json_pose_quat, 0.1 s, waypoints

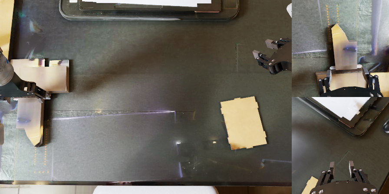R 453 -229 143, 54 46 -70, 65 -76 -1, 32. L 365 314 69, -9 -1 -100, -5 100 0, 70. Camera 151 15 856, 27 2 -96, 1 -100 -2
{"right": {"position": [0.453, -0.229, 0.143], "rotation": [0.135, -0.867, -0.318, -0.360], "gripper": 0.032}, "left": {"position": [0.365, 0.314, 0.069], "rotation": [0.047, 0.023, -0.999, 0.003], "gripper": 0.070}}

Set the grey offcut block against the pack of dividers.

{"right": {"position": [0.453, -0.229, 0.144], "rotation": [0.135, -0.866, -0.318, -0.361]}, "left": {"position": [0.375, 0.315, 0.076], "rotation": [0.045, 0.027, -0.999, 0.002]}}
